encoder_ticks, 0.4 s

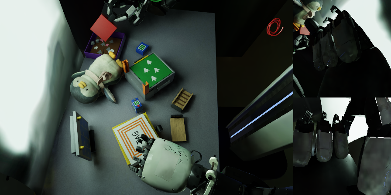R joints -60 -88 126 28 77 -17, 613 -279 135, 40 92 -4, -71 28 -64, 17, tips 42 94 67, 45 51 72, 24 75 5, 38 73 -10, 51 70 -25. L joints 73 -32 57 -11 -62 35, 437 282 188, 8 -74 -67, 93 -19 31, 35, tips 34 -99 76, 37 -39 78, 22 -73 12, 37 -72 -1, 51 -71 -14. Camera 461 380 678, 1 -46 -89, -100 -2 0
1365,1042,3485,2365,2928,1855,17,42,94,67,45,51,72,24,75,5,38,73,-10,51,70,-25,2883,1688,2702,1923,1345,2446,35,34,-99,76,37,-39,78,22,-73,12,37,-72,-1,51,-71,-14

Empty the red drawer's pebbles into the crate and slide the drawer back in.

1354,1024,3487,2405,2932,1875,0,42,94,67,45,51,72,24,75,5,38,73,-10,51,70,-25,2883,1688,2702,1923,1345,2446,40,34,-99,75,37,-39,78,22,-73,12,37,-72,-1,51,-71,-14
